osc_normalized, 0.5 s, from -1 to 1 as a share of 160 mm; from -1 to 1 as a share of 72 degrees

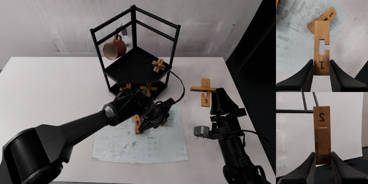R 283 -236 314, 93 17 31, -32 2 95, 24. L 270 -82 152, 20 -41 -89, 54 -71 45, 24. Camera 10 2 715, 57 2 -82, 2 -100 -1

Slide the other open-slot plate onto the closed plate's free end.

[-0.001, 0.002, 0.002, -0.002, 0.000, -0.002, 0.76, 0.150, -0.131, 0.806, -0.350, 0.303, 0.228, 0.75]
